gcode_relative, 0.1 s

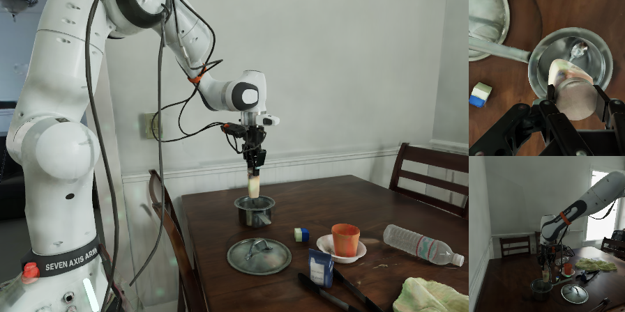R 611 26 209, 0 4 -100, 37 93 3, 43. Camera -127 -606 482, 70 68 -21, 69 -72 -4

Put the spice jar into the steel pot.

G91 G1 X-0.4 Y0.2 Z-0.6 A-0.2 B0.2 C-0.1 S2.8
